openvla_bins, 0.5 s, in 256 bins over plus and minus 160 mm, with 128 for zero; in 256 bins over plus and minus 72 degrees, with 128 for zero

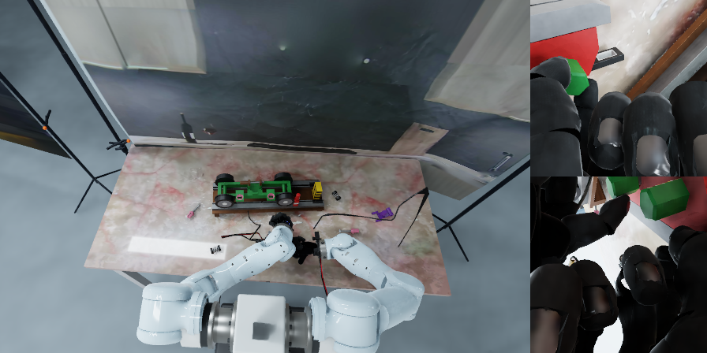R 95 314 1264, -46 9 88, 89 7 45, 0, tips -11 -137 199, 4 -142 175, -6 -127 125, 12 -123 117, 18 -112 91. L 70 241 1291, 0 54 84, 10 -83 54, 14, tips -2 134 207, 11 146 193, 4 121 123, 13 120 110, 29 119 94. Camera 1274, 0 -54 -84

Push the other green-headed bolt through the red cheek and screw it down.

128 128 128 128 128 128 0 128 128 128 128 128 128 128 128 128 128 128 128 128 128 128 128 130 130 128 145 154 0 128 128 128 128 128 128 128 128 128 128 128 128 128 128 128
